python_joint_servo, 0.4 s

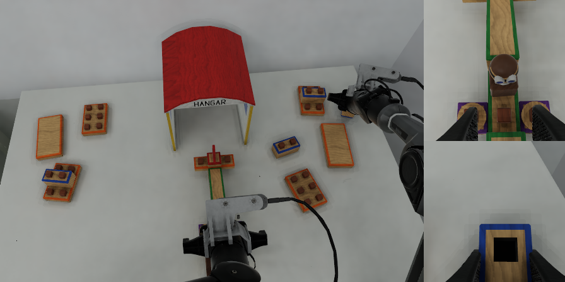R joints -10 126 -85 -32 17 42, 537 -404 41, 59 -24 -77, -38 -93 0, 31. L joints -78 98 -58 51 55 -106, 211 -3 131, 63 -2 -78, -1 -100 1, 37. Camera 31 36 772, 50 -6 -86, -11 -99 0
right.servo_j([-0.170, 2.203, -1.488, -0.566, 0.297, 0.730])
right.gripper.move(0.031)
left.servo_j([-1.365, 1.710, -1.015, 0.899, 0.952, -1.856])
left.gripper.move(0.037)

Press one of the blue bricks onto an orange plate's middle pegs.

right.servo_j([-0.166, 2.143, -1.477, -0.464, 0.350, 0.639])
right.gripper.move(0.000)
left.servo_j([-1.240, 1.665, -0.971, 0.924, 0.763, -1.841])
left.gripper.move(0.077)
